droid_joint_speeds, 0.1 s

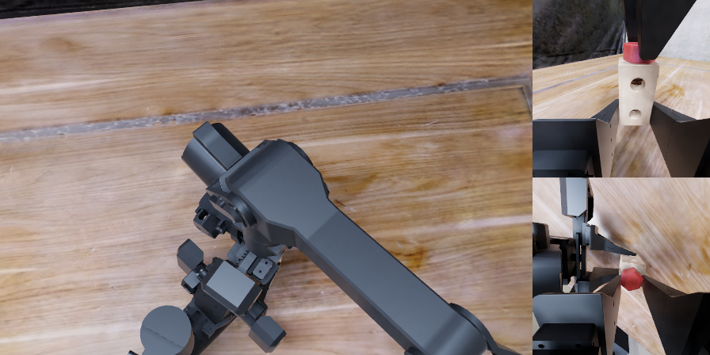R joints 36 116 107 -81 0 -12, 311 -20 137, 0 1 -100, 75 -67 0, 21. L joints -33 114 22 83 16 2, 315 -16 72, 64 -75 -16, -76 -65 1, 25. Camera 157 -4 766, 38 -4 -92, -11 -99 -1

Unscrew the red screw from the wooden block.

[-0.02, -0.03, -0.02, 0.04, -0.04, 1.91, 0.84, -0.03, 0.01, -0.02, -0.12, -0.07, -0.02, 1.00]
